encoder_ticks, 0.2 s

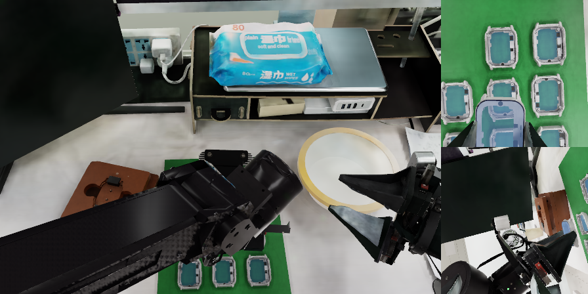R joints 2 72 20 44 -55 95, 297 -147 185, 53 84 -10, -23 3 -97, 50. L joints -52 111 85 -47 -20 -43, 312 2 75, 41 -2 -91, -9 -100 -2, 36. Camera 72 19 604, 59 -3 -80, -5 -100 0
2073,2863,2274,2546,1422,3124,50,1457,3312,3017,1516,1820,1560,36

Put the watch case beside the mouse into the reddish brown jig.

2089,2868,2280,2548,1439,3128,51,1502,3265,2969,1539,1841,1628,26
